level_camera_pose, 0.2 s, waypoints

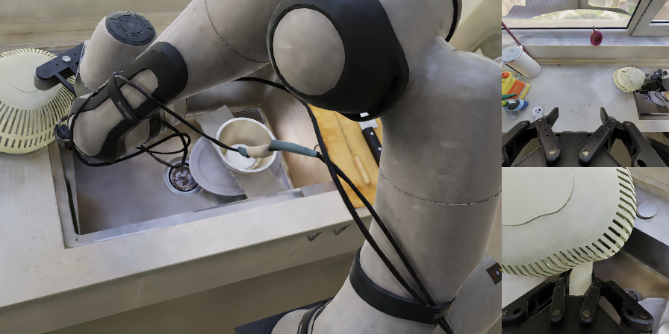R -122 861 494, -25 97 2, 59 13 80, 48. L -502 459 198, -14 88 46, 95 -1 31, 89. Camera 1073, 23 85 47, 97 -26 0
R470715374475597502559513580048 L375615299486588546595499531089

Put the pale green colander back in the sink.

R470713373476597502559513580038
